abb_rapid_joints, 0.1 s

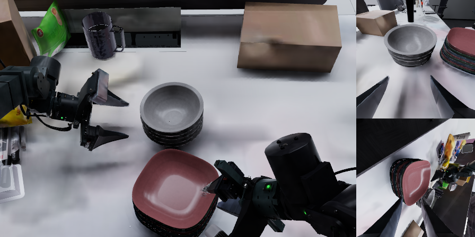R joints 32 76 44 -14 -19 -110, 274 -61 129, 36 64 -68, 33 60 73, 40. L joints -5 143 114 -49 64 76, 495 120 59, 4 -90 -43, -100 -5 2, 87. Camera 7 0 708, 60 0 -80, -3 -100 -2
T_ROB_R: MoveAbsJ [32.1,76.0,44.2,-13.9,-19.5,-110.2], vmax, fine, tool0;
T_ROB_R: g_MoveTo 40.2;
T_ROB_L: MoveAbsJ [-5.0,143.2,114.2,-48.9,63.7,76.4], vmax, fine, tool0;
T_ROB_L: g_MoveTo 86.8;

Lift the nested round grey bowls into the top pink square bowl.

T_ROB_R: MoveAbsJ [28.7,78.1,50.5,-20.4,-23.7,-109.2], vmax, fine, tool0;
T_ROB_R: g_MoveTo 45.9;
T_ROB_L: g_MoveTo 88.2;
